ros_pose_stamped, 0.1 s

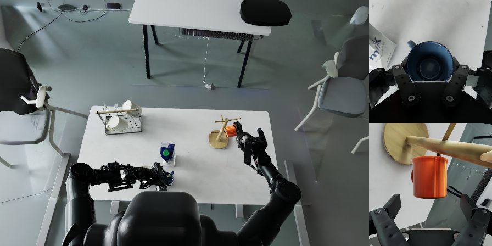R 557 -331 178, 65 6 -76, 69 37 62, 88. L 306 33 56, 16 -56 -81, -96 -28 0, 68. Camera 19 -46 1272, 47 1 -88, 6 -100 2
right_pose: {position: {x: 0.5571, y: -0.3313, z: 0.1778}, orientation: {x: 0.518, y: 0.783, z: 0.218, w: 0.268}}
right_gripper: {position: 0.0882}
left_pose: {position: {x: 0.3056, y: 0.0335, z: 0.0559}, orientation: {x: 0.762, y: -0.569, z: 0.246, w: 0.186}}
left_gripper: {position: 0.0684}

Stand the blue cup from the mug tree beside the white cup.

right_pose: {position: {x: 0.5709, y: -0.3290, z: 0.1603}, orientation: {x: 0.517, y: 0.784, z: 0.217, w: 0.268}}
right_gripper: {position: 0.0888}
left_pose: {position: {x: 0.3043, y: 0.0375, z: 0.0620}, orientation: {x: 0.762, y: -0.569, z: 0.246, w: 0.186}}
left_gripper: {position: 0.0883}
